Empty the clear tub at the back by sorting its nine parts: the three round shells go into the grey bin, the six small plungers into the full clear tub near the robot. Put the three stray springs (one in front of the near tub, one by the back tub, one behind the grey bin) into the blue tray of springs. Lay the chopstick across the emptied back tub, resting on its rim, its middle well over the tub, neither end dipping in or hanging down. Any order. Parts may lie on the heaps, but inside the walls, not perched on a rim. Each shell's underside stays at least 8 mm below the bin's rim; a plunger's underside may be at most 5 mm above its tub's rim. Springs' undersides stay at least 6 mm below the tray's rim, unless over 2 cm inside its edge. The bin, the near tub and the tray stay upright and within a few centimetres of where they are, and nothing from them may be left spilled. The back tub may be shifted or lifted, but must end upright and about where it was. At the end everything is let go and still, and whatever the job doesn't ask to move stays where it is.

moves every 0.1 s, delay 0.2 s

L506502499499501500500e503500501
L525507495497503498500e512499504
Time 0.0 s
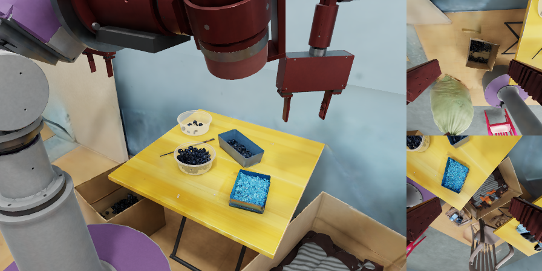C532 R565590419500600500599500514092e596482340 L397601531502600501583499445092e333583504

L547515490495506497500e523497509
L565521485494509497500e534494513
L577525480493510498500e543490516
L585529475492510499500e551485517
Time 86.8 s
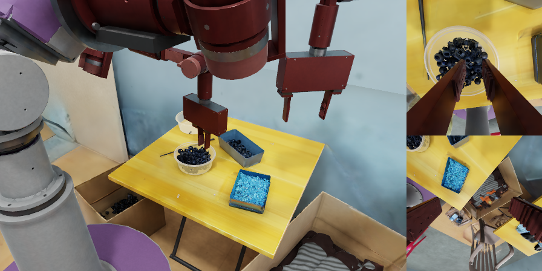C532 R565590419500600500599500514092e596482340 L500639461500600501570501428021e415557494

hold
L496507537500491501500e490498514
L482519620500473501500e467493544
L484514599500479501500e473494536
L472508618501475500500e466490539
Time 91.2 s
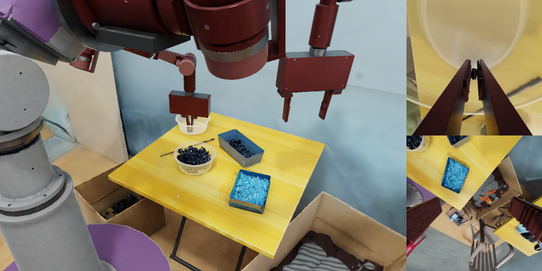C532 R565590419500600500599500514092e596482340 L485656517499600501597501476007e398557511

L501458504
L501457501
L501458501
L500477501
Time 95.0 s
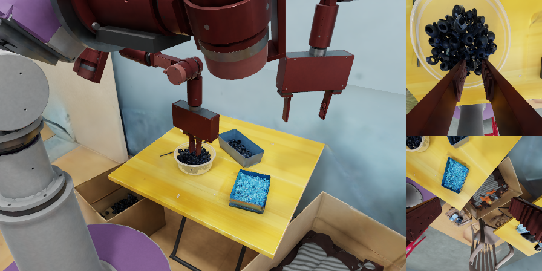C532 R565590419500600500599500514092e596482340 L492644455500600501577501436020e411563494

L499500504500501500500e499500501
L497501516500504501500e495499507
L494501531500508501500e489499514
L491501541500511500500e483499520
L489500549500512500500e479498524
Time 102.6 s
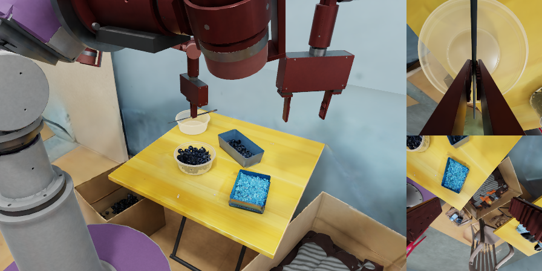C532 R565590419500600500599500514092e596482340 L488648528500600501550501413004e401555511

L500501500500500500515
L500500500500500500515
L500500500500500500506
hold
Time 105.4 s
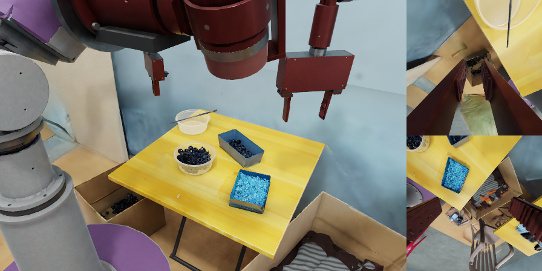C532 R565590419500600500599500514092e596482340 L444622532500600501535500406018e355543534

L470491493e473493501
L482494497500501500500e483495500
L493498498e493498500
L499500500
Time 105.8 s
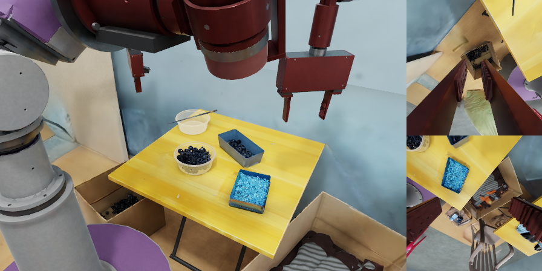C532 R565590419500600500599500514092e596482340 L431618529500600500531501405018e342540535

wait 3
R499502500e500500503
R498509501498501498500e501502512
R496519503496503496500e501505525
R492528504496503495500e501507536
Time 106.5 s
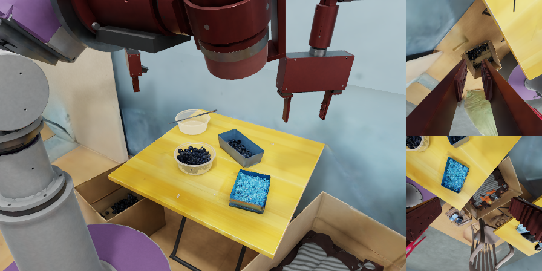C532 R564592419501600499599499513092e596483343 L430618529500600501531501405018e340539535

R487537506495503495500e500512545
R481543507495503494500e497518553
R473548507496502494500e494525559
R463553507498501495500e489533562
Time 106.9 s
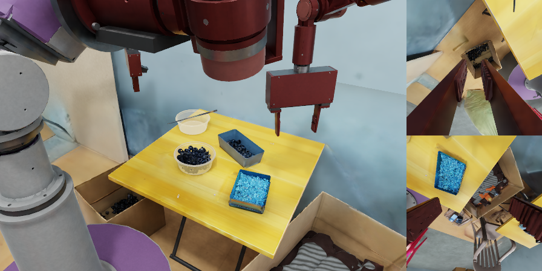C532 R560606421509599492599491507092e595489361 L430618529500600501531501405018e340539535

R453556506499501496500e484540562
R444555505500501498500e478547561
R433555503502501500500e472552557
R425552500503502502500e467554552
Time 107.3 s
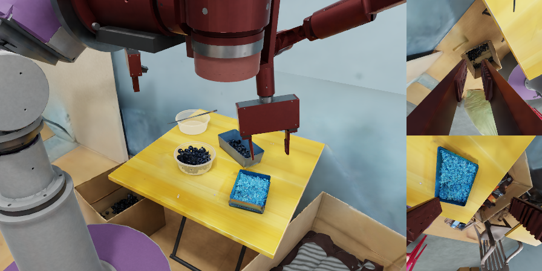C532 R541629424516598490599485503092e589504386 L430618529500600501531501405018e340539535

R421545497503502504500e464553544
R417539494504501505500e461552537
R419532492504501507500e461548529
R425524491503502507500e464541522
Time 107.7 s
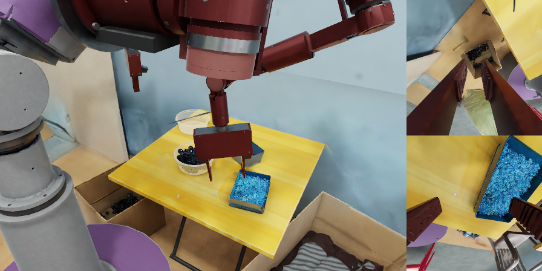C532 R509649424511599495599488498092e576525405 L430618529500600501531501405018e340539535

R438516490502502506500e470533515
R452510491502501506500e477523510
R471505494501501504500e487513505
R489501498e495505502
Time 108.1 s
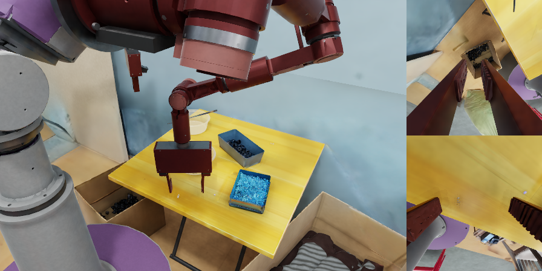C532 R482656421501600500600498495092e563539413 L430618529500600501531501405018e340539535

hold
hold
hold
hold
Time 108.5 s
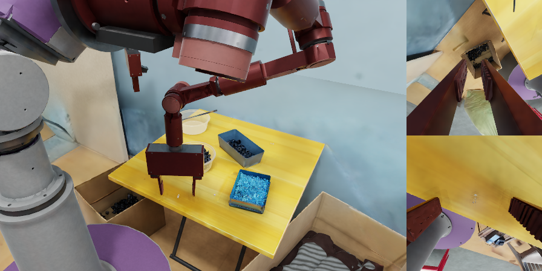C532 R480657420500600500600500494092e561541413 L430618529500600501531501405018e340539535

R500501500500501500460
R500502500500501500460
R501503500500501500460
R501503500500502500468
R500502500500502500484
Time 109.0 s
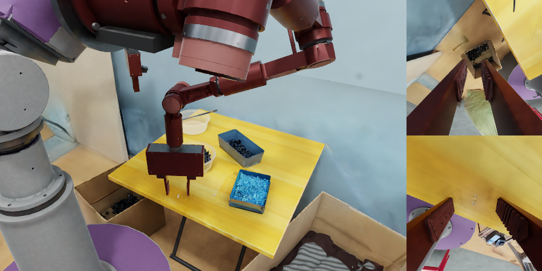C532 R480657421500600500600500493040e561542413 L430618529500600501531501405018e340539535

R500502500500502500495
R500503500
R500503500500502500500
R500503500
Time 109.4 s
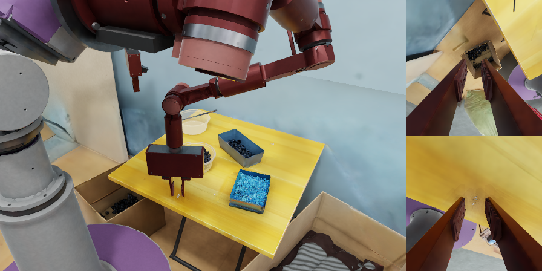C532 R480658421500600500600500491025e561543413 L430618529500600501531501405018e340539535

R500502499
R500502499500502500500
R500503500
R500503500500502500500
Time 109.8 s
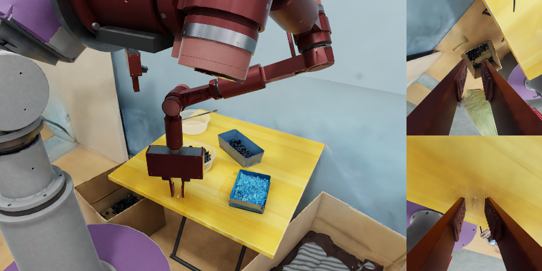C532 R480659420500600500599500489025e561543413 L430618529500600501531501405018e340539535

R501503500
hold
R500501500
R500502500
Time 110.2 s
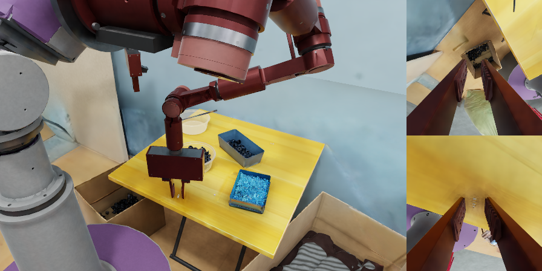C532 R480660421500600500599500487025e561544412 L430618529500600501531501405018e340539535

R500502500
R500502500
R500502500
R500502500
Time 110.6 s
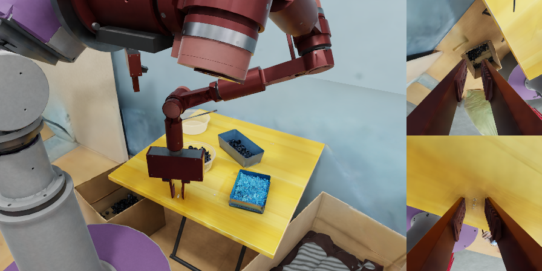C532 R480661421500600500599500486025e561545412 L430618529500600501531501405018e340539535

R500502500
R500502500
R500502499
R500502499
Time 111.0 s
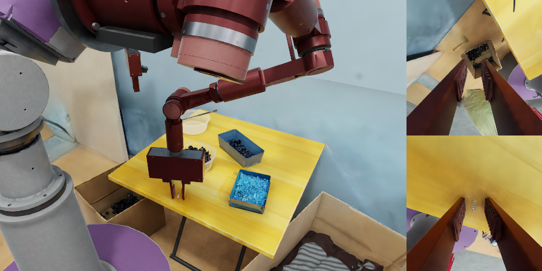C532 R480662421501600500599499486025e561545412 L430618529500600501531501405018e340539535

R500500500
hold
hold
R500499500
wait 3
R501499500500500500475
R500499500500500500475
hold
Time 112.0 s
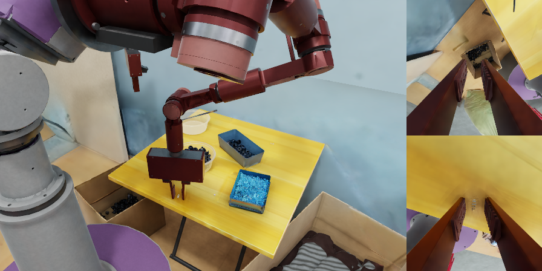C532 R480662421500600500599500486004e561545412 L430618529500600501531501405018e340539535

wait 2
R500492500
R500485500
R501476500
R501469500
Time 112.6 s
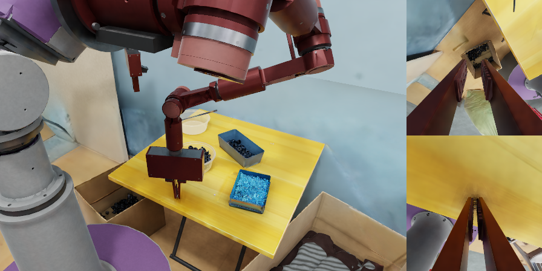C532 R479659421500600500599500487004e561543413 L430618529500600501531501405018e340539535

R500467501
R500467501
R501481501
R501495501
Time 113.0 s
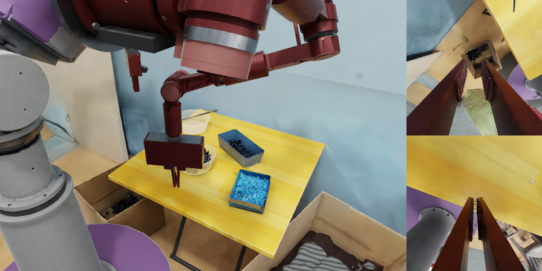C532 R479645420500600500599500487004e563536414 L430618529500600501531501405018e340539535

hold
hold
R511503503500501500496e508498494
R542509509498505499496e529492477
R578513515498509499496e549484456
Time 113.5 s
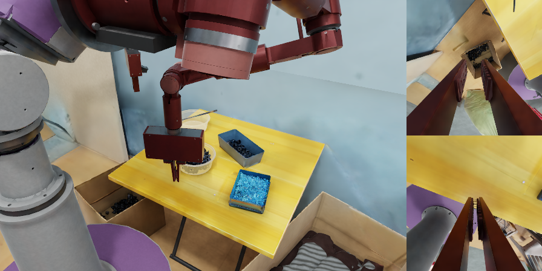C532 R481644421500600500599500486004e568533410 L430618529500600501531501405018e340539535

R600513514499512500496e558477439
R607510510500514500496e553476431
R596505504502513500496e541478435
R563501499502509500496e524485456
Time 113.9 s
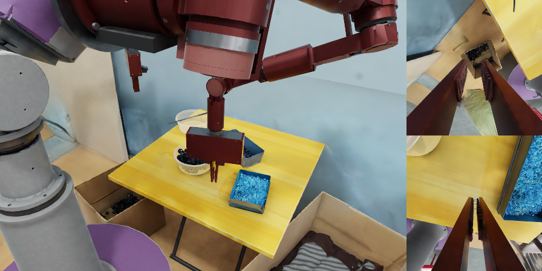C532 R519649427500600498596499471004e584527393 L430618529500600501531501405018e340539535

R526500499501504499496e509494482
R505500500
hold
hold
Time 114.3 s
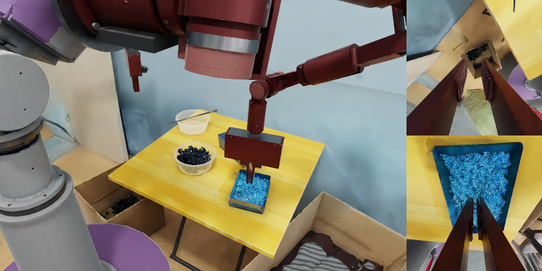C532 R536650426501600500593499464004e593522378 L430618529500600501531501405018e340539535

hold
R503505502
R506509504
R506510505
R504508503
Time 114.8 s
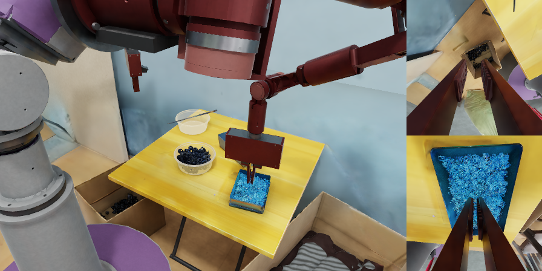C532 R537651427501600500593499464004e593523379 L430618529500600501531501405018e340539535

R501506501
R499503500500500501514
R500501500500500500514
R500500500500500500505
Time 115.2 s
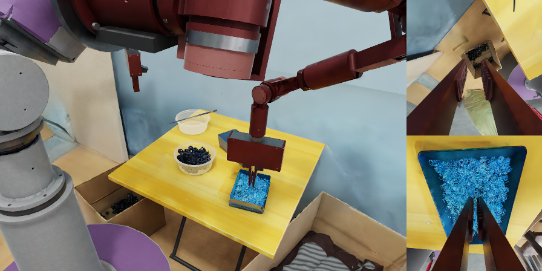C532 R538654428501600500593499464011e593524379 L430618529500600501531501405018e340539535

hold
hold
hold
R500476500
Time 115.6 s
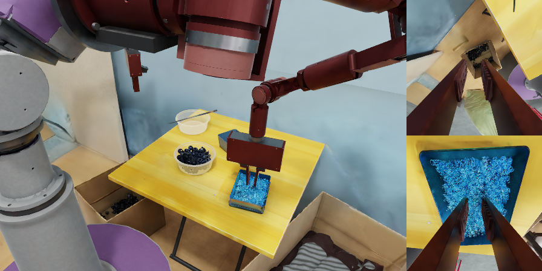C532 R538654428501600500593499464017e593523378 L430618529500600501531501405018e340539535

R500452500
R501468501
R501492501
hold
hold
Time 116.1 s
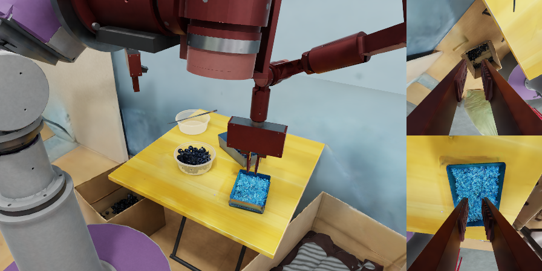C532 R537642428500600500593500464017e594517377 L430618529500600501531501405018e340539535

hold
R501501507e498501504
R504504525502499498500e494504513
R506506549504498497500e488508525
R504506569506497497500e482512534
R501504584508497497500e476515541
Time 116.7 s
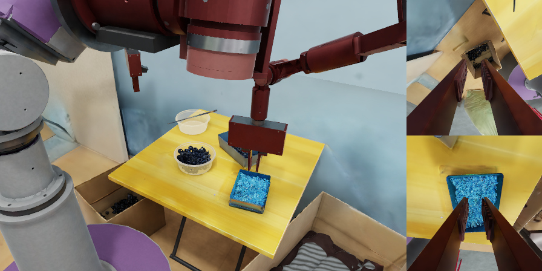C532 R540644439503600503594498465017e591519383 L430618529500600501531501405018e340539535

R496502590508498497500e470516544
R490500593508499497500e464518547
R484498588507499498500e460518544
R481497578506499499500e459516540
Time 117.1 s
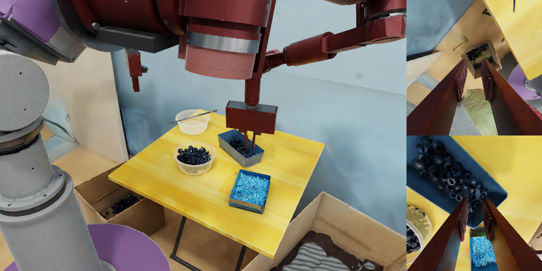C532 R540645476508599514595497467017e580525400 L430618529500600501531501405018e340539535

R478497565505499500500e461513533
R479497551504500500500e466511526
R483498537e473508519
R489499520e484504511
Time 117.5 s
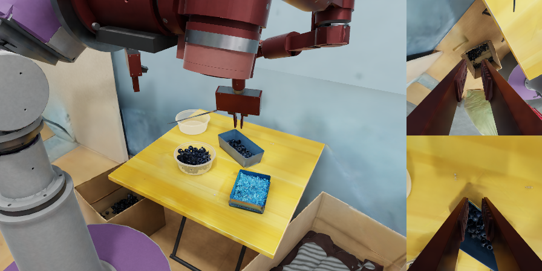C532 R532643505509597522595499468017e565531414 L430618529500600501531501405018e340539535

R495499507e495501503
hold
hold
hold
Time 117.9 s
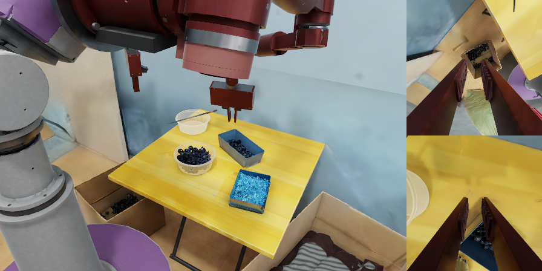C532 R529643511508597523595499468017e558534418 L430618529500600501531501405018e340539535

hold
R499508506501500500500e495508501
R497528515e480525505
R496544515e469536506
R493539508e473530504
R496519501e488513501
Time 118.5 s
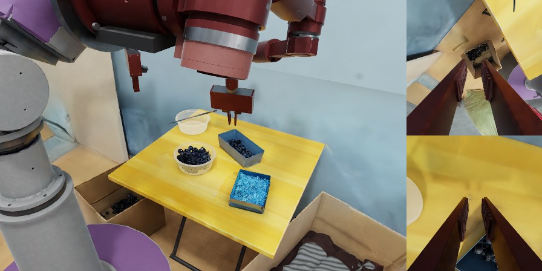C532 R529653515509597524595499468017e554539419 L430618529500600501531501405018e340539535

R498504500
hold
hold
hold
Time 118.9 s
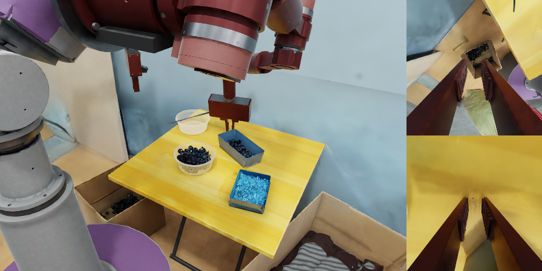C532 R528658515508597523595499468017e548545420 L430618529500600501531501405018e340539535

R500501500500500500505
R500502501501500500505
R500502501
R499502501
R499502501501500499500
R499502501
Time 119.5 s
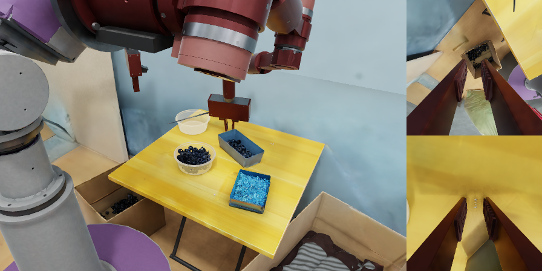C532 R528658516508597524595500468021e548545420 L430618529500600501531501405018e340539535

hold
R500502501
R500502501
hold
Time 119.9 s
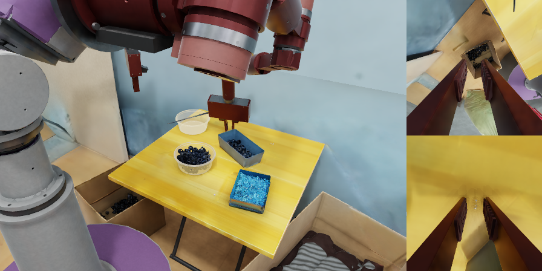C532 R528659516509596525595499468021e548546420 L430618529500600501531501405018e340539535

R500502500
R500502501
R500502501
hold
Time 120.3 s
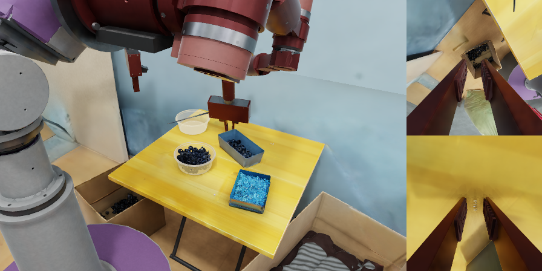C532 R528660516509596525595499468021e547546420 L430618529500600501531501405018e340539535

R500502500
R500502500
R500502500
R500502501
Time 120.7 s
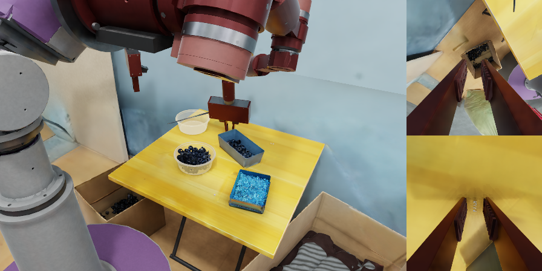C532 R528661516509596525595499468021e547546420 L430618529500600501531501405018e340539535

hold
R500501500e502504497
hold
R500500500
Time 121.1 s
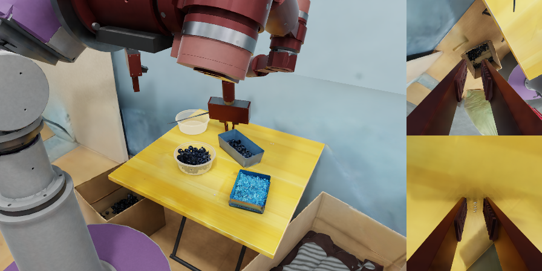C532 R527661517509596526595499468021e546547420 L430618529500600501531501405018e340539535

hold
hold
hold
hold
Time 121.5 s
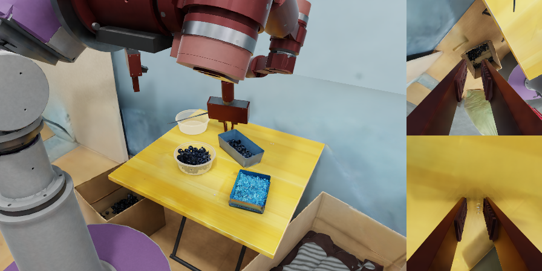C532 R527661517509596526595500468021e546548420 L430618529500600501531501405018e340539535

R500500500500500500478
R500500500500500500478
hold
hold
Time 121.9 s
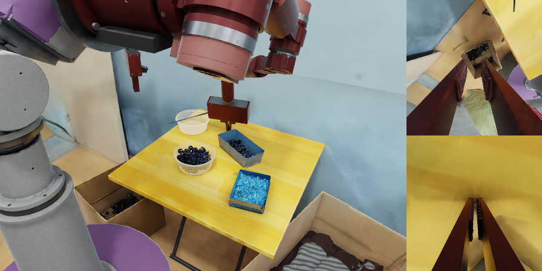C532 R527661518509596526595500468004e546548420 L430618529500600501531501405018e340539535

hold
R499493498
R499485496
R498467492
R497452487
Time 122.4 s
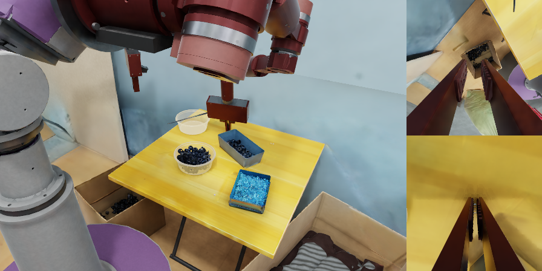C532 R526658517509596526595500469004e549545419 L430618529500600501531501405018e340539535

R500446491
R501444495
R501469499
R501492501
